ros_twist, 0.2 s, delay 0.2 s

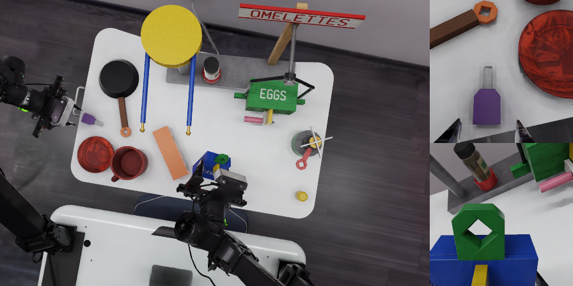R 243 -63 166, 85 11 -52, -12 -91 -40, 64. L 321 344 54, -15 -63 -76, -98 22 1, 42. Camera 262 -67 999, 5 1 -100, 16 -99 0

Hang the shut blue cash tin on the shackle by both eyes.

right_twist: {linear: {x: 0.001, y: 0.066, z: 0.086}, angular: {x: -0.46, y: -0.52, z: 0.19}}
right_gripper: {position: 0.023}
left_twist: {linear: {x: 0.000, y: 0.000, z: 0.000}, angular: {x: 0.00, y: 0.00, z: 0.00}}
left_gripper: {position: 0.042}
